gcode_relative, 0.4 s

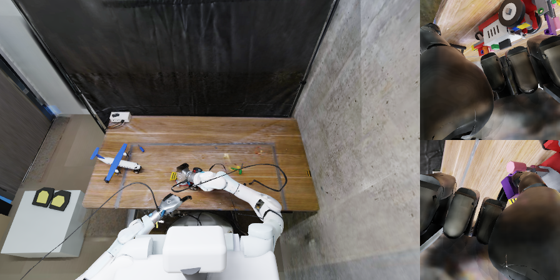R 494 85 112, 70 -12 -70, -18 -98 -2, 11, tips -24 -151 235, -24 -170 236, -7 -144 142, 13 -146 138, 32 -150 128. L 276 74 120, 16 -52 -84, 89 -30 36, 74, tips -42 127 234, -43 215 235, -12 152 144, 5 158 133, 24 162 123. Camera -106 -29 1373, 55 -2 -83, -2 -100 2

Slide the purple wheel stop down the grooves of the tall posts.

T1 G91 G1 X0.3 Y0.0 Z-7.0 A0.0 B0.0 C0.0 S0.0
T2 G91 G1 X0.0 Y0.0 Z0.0 A0.0 B0.0 C0.0 S75.8
